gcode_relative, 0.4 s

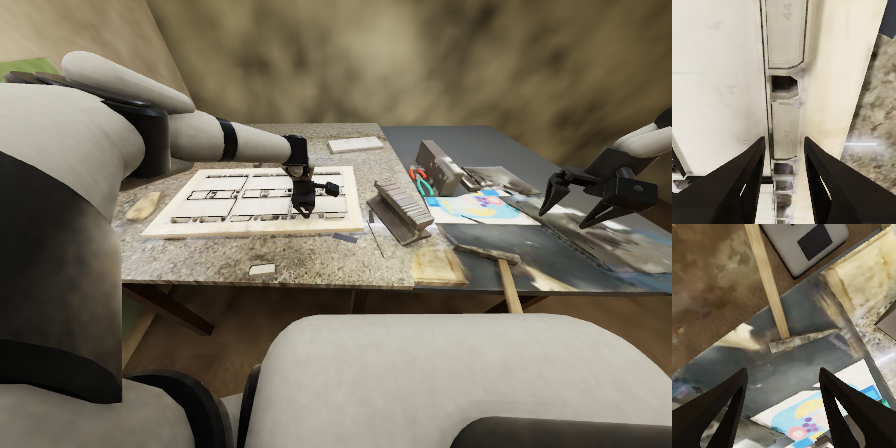R 346 -420 195, -13 9 -99, 58 82 0, 64. L 538 156 40, 0 0 -100, -100 -4 0, 35. Base. Camera 63 59 468, 70 0 -72, -1 -100 0

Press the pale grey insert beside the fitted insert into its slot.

T1 G91 G1 X0.0 Y0.0 Z0.0 A0.0 B0.0 C0.0 S65.2
T2 G91 G1 X0.4 Y1.1 Z6.4 A0.2 B0.2 C0.0 S2.2
